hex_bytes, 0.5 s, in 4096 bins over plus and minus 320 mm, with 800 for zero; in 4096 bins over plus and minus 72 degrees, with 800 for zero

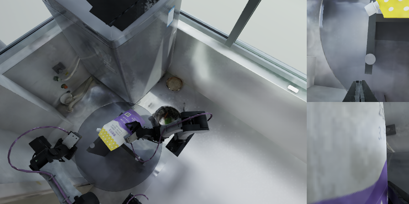R -160 1007 253, -81 43 39, -23 -86 46, 49. L -427 892 136, 15 87 48, 81 17 -56, 0. Camera 1116, 0 92 39, 100 0 0

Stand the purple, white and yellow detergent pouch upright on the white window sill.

76696572E74B865C94E537CA8087A381D7EA807FFF
